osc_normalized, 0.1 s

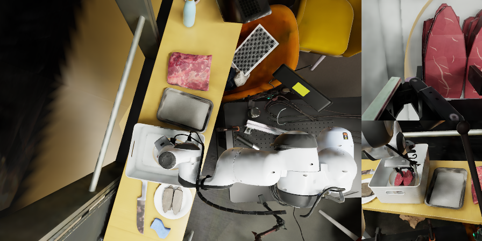R 660 -17 83, -1 -1 -100, 19 98 -1, 64. Camera 603 -141 1175, 0 -3 -100, -100 2 0

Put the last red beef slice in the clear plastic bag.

[0.001, 0.006, 0.040, 0.000, 0.000, 0.000, -0.52]
